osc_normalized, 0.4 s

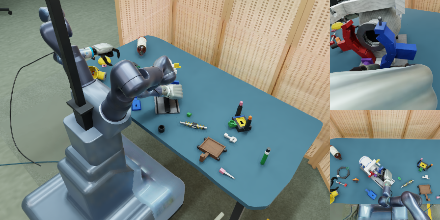R 458 37 46, 41 83 -39, 85 -50 -18, 15, tips -9 94 114, -27 109 145, -30 77 98, -43 78 81, -58 81 72. L 339 373 128, 37 -45 -82, 93 13 35, 57, tips -2 84 128, 14 128 150, 17 78 90, 32 83 76, 51 85 69. Camera -399 -758 994, 52 50 -69, 70 -71 1

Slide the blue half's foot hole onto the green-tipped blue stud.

[0.024, 0.016, -0.008, 0.000, 0.000, 0.000, 1.00, 0.000, 0.000, 0.000, 0.000, 0.000, 0.000, 0.000, 0.000, 0.000, 0.000, 0.000, 0.000, 0.000, 0.000, 0.000, 0.000, 0.000, 0.000, 0.000, 0.000, 0.000, -0.26, 0.000, 0.000, 0.000, 0.000, 0.000, 0.000, 0.000, 0.000, 0.000, 0.000, 0.000, 0.000, 0.000, 0.000, 0.000]
